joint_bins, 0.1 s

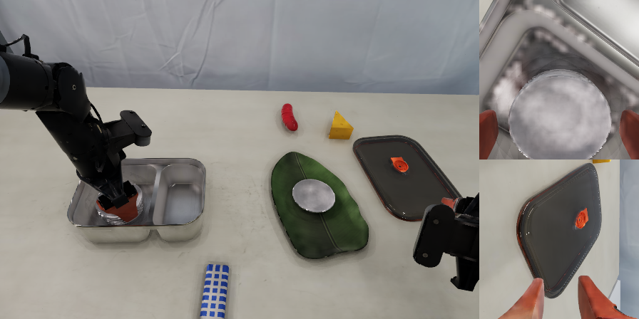R joints -9 85 -8 -6 -36 -81, 289 -334 84, 82 -10 -57, 56 -15 82, 26. L joints -14 109 -65 -9 48 46, 341 195 50, 5 -11 -99, -80 -60 2, 94. Camera -7 -6 485, 71 -1 -70, 1 -100 2

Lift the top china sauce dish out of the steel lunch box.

137 123 123 124 140 159 66 128 128 128 128 128 128 239
